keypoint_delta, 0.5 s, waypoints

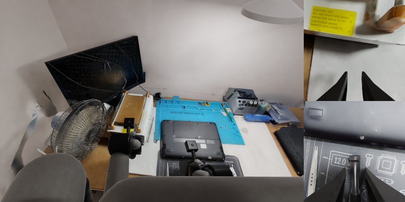R 141 666 245, -18 89 42, 98 16 9, 26. L -92 615 320, -1 90 44, 100 1 0, 19. Base. Camera 690, 0 72 70, 100 0 0

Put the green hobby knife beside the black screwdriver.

R565463552503497510512495511 L500500500504500500495500500 B500500500
